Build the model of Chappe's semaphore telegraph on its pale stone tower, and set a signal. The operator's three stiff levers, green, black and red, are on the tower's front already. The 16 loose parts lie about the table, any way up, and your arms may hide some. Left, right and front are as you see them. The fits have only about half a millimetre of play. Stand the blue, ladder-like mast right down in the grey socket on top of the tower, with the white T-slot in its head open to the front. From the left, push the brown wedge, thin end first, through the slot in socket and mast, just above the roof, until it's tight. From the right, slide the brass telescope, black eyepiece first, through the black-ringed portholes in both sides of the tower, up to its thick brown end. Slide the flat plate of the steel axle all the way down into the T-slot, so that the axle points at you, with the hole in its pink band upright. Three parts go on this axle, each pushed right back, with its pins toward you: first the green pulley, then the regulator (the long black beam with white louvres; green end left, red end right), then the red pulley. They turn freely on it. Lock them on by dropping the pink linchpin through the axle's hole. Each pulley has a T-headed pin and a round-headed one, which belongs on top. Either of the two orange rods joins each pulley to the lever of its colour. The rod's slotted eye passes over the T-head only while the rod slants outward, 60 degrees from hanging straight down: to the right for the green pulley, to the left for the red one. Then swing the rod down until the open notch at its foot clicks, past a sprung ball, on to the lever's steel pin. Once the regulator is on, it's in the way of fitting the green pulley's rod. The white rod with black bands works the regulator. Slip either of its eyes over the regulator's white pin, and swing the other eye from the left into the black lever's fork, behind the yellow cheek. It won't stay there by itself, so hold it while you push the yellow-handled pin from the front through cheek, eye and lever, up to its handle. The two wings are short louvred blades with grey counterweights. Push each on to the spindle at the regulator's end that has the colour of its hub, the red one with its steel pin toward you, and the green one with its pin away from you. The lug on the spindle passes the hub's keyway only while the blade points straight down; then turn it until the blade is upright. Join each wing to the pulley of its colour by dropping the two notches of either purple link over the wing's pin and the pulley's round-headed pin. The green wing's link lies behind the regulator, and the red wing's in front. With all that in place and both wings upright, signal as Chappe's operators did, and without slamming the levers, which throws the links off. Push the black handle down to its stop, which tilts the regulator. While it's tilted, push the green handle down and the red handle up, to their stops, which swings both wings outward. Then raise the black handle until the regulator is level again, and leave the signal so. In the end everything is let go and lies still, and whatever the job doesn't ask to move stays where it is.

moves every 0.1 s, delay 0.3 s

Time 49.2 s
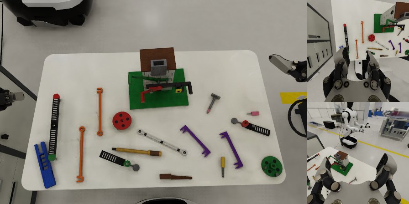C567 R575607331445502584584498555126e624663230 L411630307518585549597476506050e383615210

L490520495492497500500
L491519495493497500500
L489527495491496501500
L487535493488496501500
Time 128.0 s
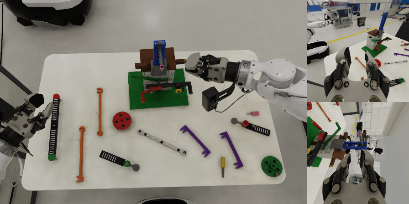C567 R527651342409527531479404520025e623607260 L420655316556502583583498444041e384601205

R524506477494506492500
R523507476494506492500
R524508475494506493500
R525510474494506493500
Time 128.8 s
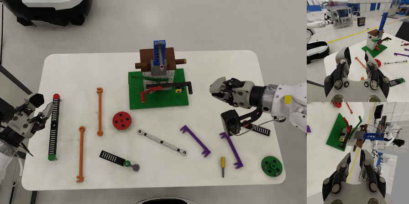C567 R546656325424552540464416540025e639605238 L420655316556502583583498444041e384601205

R514506484497503496500
R514507485497504496500
R521512480495505493500
R525513477494506493500
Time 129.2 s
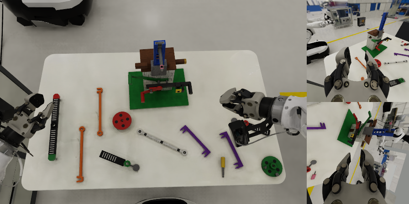C567 R554660317432560541460422548025e644608229 L420655316556502583583498444041e384601205

R515507486497504496500
R514509486497503496500
R521514481495505494500
R525515479495506494500
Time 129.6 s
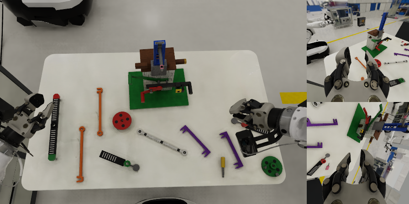C567 R563664310440569542458429556025e646612221 L420655316556502583583498444041e384601205

R514508486497503496500
R514509487497504496500
R520514483495505494500
R524518480494506493500
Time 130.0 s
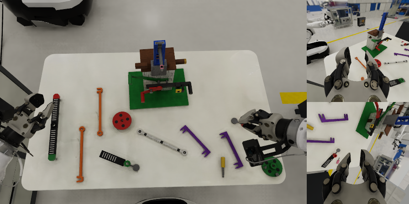C567 R571669303449576541456436563025e647616213 L420655316556502583583498444041e384601205

R515511487497504496500
R515512487497504496500
R521517483495505493500e499497486
R524520481494506493500e499495486
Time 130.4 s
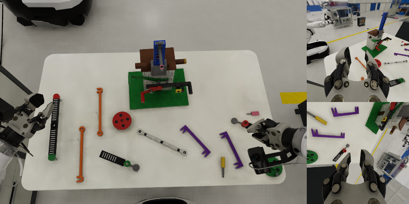C567 R579675297459582540456444570025e648620206 L420655316556502583583498444041e384601205

R515513487496504495500
R515514488496504495500
R519519484494505493500
R524523481493507492500
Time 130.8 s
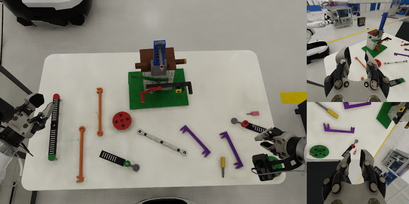C567 R588681292469587537456452576025e647620201 L420655316556502583583498444041e384601205

R513514488495504496500
R513515488495504496500e501491500
R520521486493507493500e501489503
R522523485493507491500
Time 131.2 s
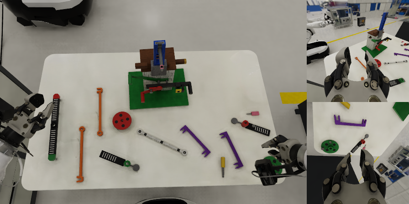C567 R596687286480592533458461582025e647620198 L420655316556502583583498444041e384601205

R521524487493507491500
R520525486492508491500
R515521489493506493500
R512518491493506493500
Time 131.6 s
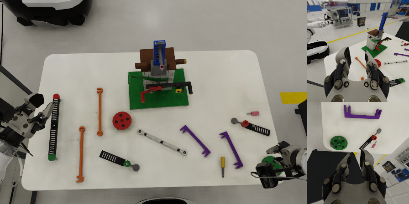C567 R604694282493596527463472588025e647618199 L420655316556502583583498444041e384601205

R512517493493506493500
R509515494494505494500
R508512495496504495500
R505511496496504495500
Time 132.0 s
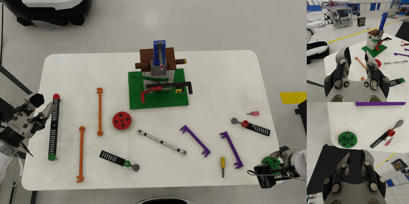C567 R610702278507598518469485594025e648617205 L420655316556502583583498444041e384601205

R504509497495504495500
R503508497496503496500
R504508498497503496500
R503507497496503496500
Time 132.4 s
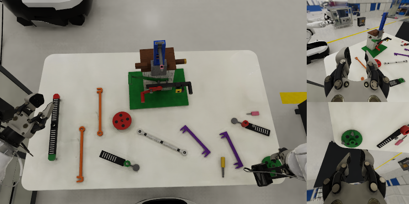C567 R613706277515598511475493596025e648617212 L420655316556502583583498444041e384601205

R502506498496503496500
R502506498497504496500
R501505498498502498500
R500503499
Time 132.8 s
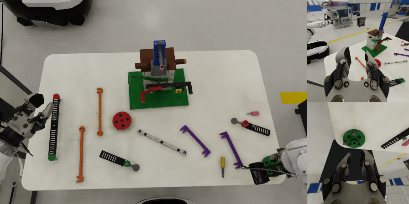C567 R614709276522597506479499598025e647617218 L420655316556502583583498444041e384601205

R501501499
hold
hold
R501509499
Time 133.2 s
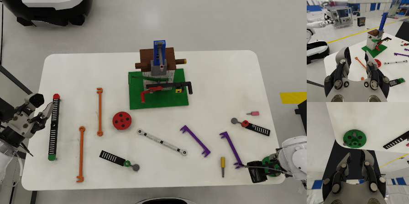C567 R614710276524597504481501598025e646617221 L420655316556502583583498444041e384601205

R501518499
R502523498
R502524499
R502519499
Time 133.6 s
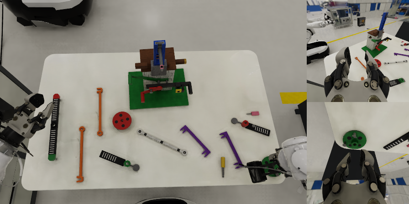C567 R614712276524597504481501598025e646618222 L420655316556502583583498444041e384601205

R501514498
R501507499499499500474
R501503499499499500474
R500500500500500500479
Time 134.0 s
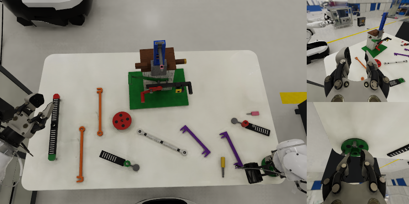C567 R615720276524597504481501598025e645619226 L420655316556502583583498444041e384601205

R500500499500500500479
R500501499500500500479
R500494499
R500487499
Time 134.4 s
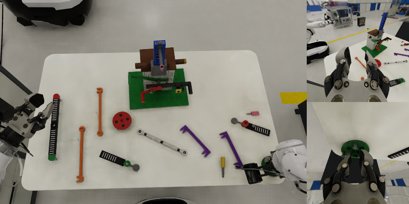C567 R615721276524597503480501598021e645619226 L420655316556502583583498444041e384601205

R500478501
R499474503
R499478503
R499483503
R499491502
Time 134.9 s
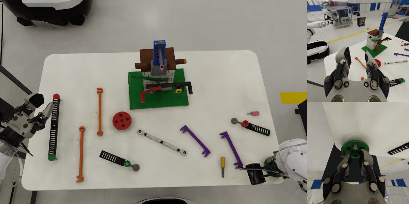C567 R615716275524597502481503598021e646618223 L420655316556502583583498444041e384601205

R499496502
R499498501
R499498501
R499498501
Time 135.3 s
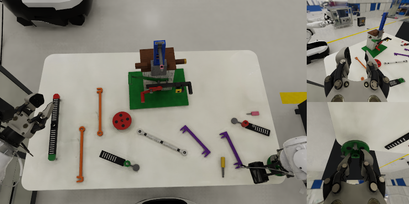C567 R615711275524597503481502598021e646617221 L420655316556502583583498444041e384601205

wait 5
R500498500500501504490
R499497500501501507490
R498494502502502512490
R496492503502503516490
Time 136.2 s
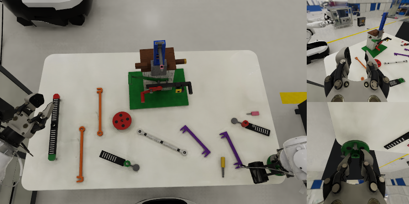C567 R615710275523597503481502598021e646617220 L420655316556502583583498444041e384601205

R495489505503505518490
R493489505503505518490
R491488507503505518490
R489488508502506518490
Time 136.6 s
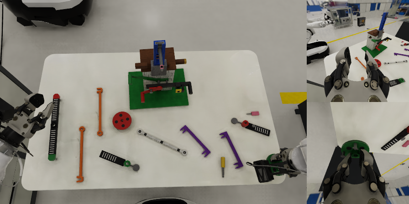C567 R613708276503600504483497599021e648617211 L420655316556502583583498444041e384601205

R487487508502507518490
R485486508502507518490
R482486510501507518490
R481486511501508518490e500495501
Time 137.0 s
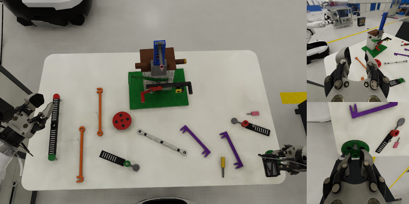C567 R607703278477597507493491599021e648617204 L420655316556502583583498444041e384601205

R479485511500509517490e500494502
R478486510499508517490
R475485512500509517490
R475486512499510517490
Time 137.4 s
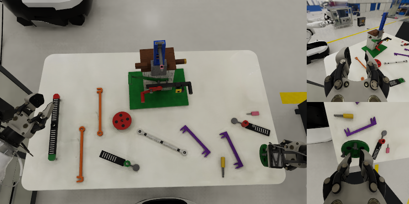C567 R599698281453587512506489599021e648617202 L420655316556502583583498444041e384601205

R472485510498509517490
R471485511497509516490
R470485512497509516490
R469485512496509516490
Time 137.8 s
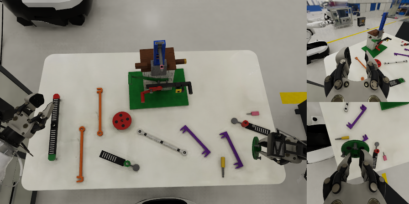C567 R588691286435573519522494597021e648616204 L420655316556502583583498444041e384601205

R481492506497506509490
R481492506497505509490
R475488510496508513490
R480491507497506510490
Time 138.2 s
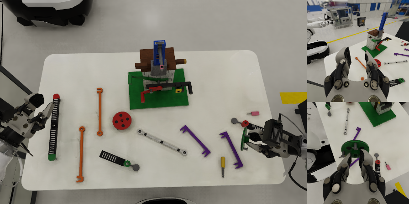C567 R576685291423559526535505594021e648617207 L420655316556502583583498444041e384601205

R479492506496505509490
R474488511495508512490
R478491506497505509490
R479492506496505509490
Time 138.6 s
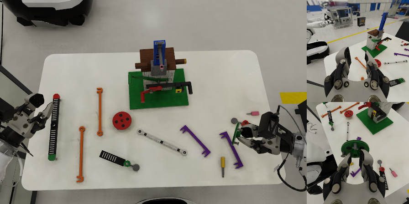C567 R568681294419549531543515589021e648617210 L420655316556502583583498444041e384601205

R474488511494508513490
R478490507496505510490
R479492507495505509490
R474488511493508512490
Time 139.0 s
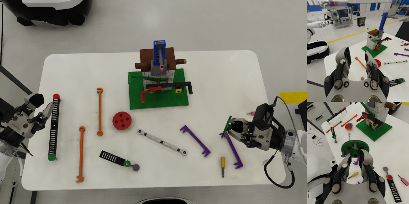C567 R559676298416539537549527583021e647617215 L420655316556502583583498444041e384601205

R478491506495505509490
R479492507495505509490
R474488513493509512490
R478491506496505509490e497509513
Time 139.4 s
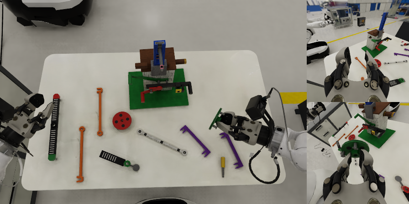C567 R549671302414529543551541576021e646618221 L420655316556502583583498444041e384601205

R479491506495504509490e496511513
R476489513493508513490
R480490508496505509490
R480492507495505509490
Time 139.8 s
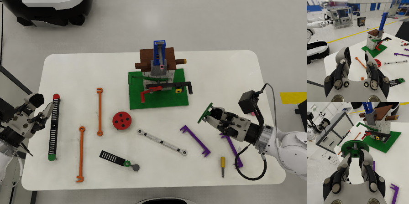C567 R540667305415521549552553567021e645620227 L420655316556502583583498444041e384601205

R476488513492508513490
R470486512491508515490
R472487513491508515490
R473488513492508515490
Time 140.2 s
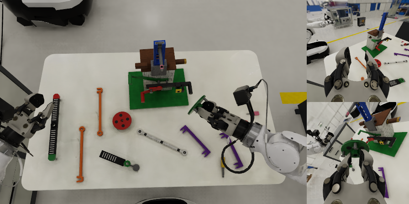C567 R532662310418513556549567556021e642623234 L420655316556502583583498444041e384601205

R475489514492509514490
R478491514492510514490
R478491513492510515490
R480493513492510514490e479523518
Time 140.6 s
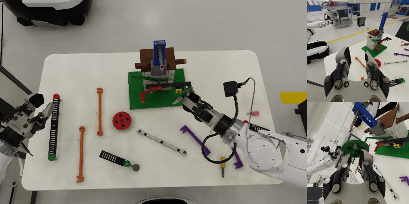C567 R520656315424504565539583540021e635628244 L420655316556502583583498444041e384601205

R482492513492510514490e478524516
R490496508495506509490
R492497507496507508490
R493497510495510509490
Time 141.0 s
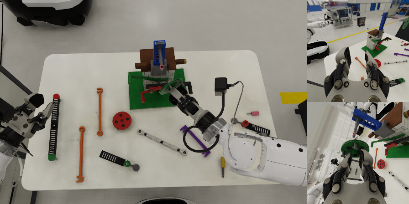C567 R511651321434498575525594525021e627635253 L420655316556502583583498444041e384601205

R490497506496507508490
R494499507496507507490
R496500508495509507490
R495499506496508507490
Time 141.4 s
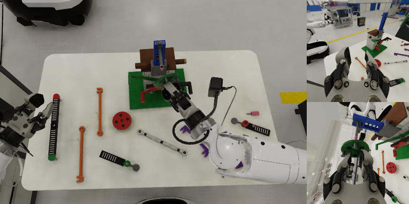C567 R507649324443496582516598516021e620641257 L420655316556502583583498444041e384601205

R496499504498505504490
R498500505497508504490
R498501507496511505490
R496501504496508505490
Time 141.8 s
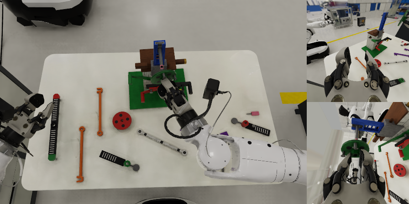C567 R505648326453496588508599509021e613645260 L420655316556502583583498444041e384601205

R499502504497506503490
R500501504498506502490
R500502502499504501490e491509499
Re496507498
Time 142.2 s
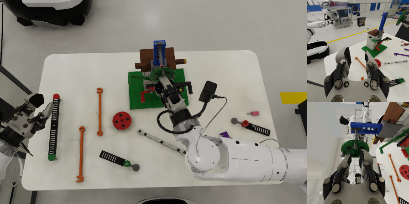C567 R504647329464497593502600504021e607648262 L420655316556502583583498444041e384601205

R501502501
hold
hold
hold
